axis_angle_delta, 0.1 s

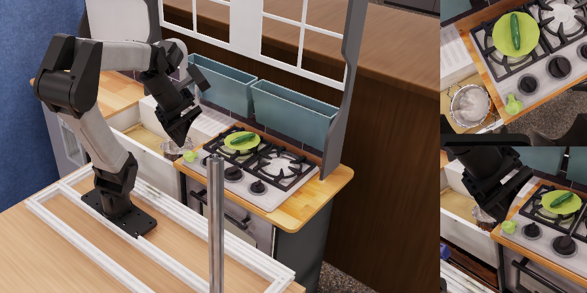R 224 33 77, 41 -22 -88, -47 -88 0, 56. Camera -456 -717 762, 61 54 -58, 66 -75 0

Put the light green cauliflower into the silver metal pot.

position: 1.0 -0.7 -2.1; rotation: 0.01 0.05 1.00 9.8; gripper: 5.6
